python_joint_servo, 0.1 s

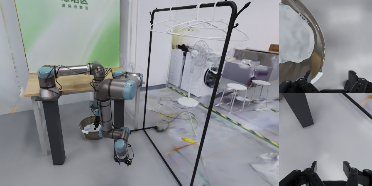R joints 252 -9 109 -168 -89 4, -367 -317 276, 35 -14 -93, -38 -93 0, 66. L joints 16 -3 98 -162 -87 -174, 243 -35 224, -6 39 -92, -99 -15 0, 87. Camera -1361 -212 1304, 91 -18 -38, -16 -98 6
right.servo_j([4.397, -0.153, 1.906, -2.936, -1.550, 0.066])
right.gripper.move(0.066)
left.servo_j([0.272, -0.046, 1.703, -2.826, -1.519, -3.032])
left.gripper.move(0.087)

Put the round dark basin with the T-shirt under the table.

left.servo_j([0.266, -0.055, 1.719, -2.834, -1.521, -3.038])
left.gripper.move(0.088)
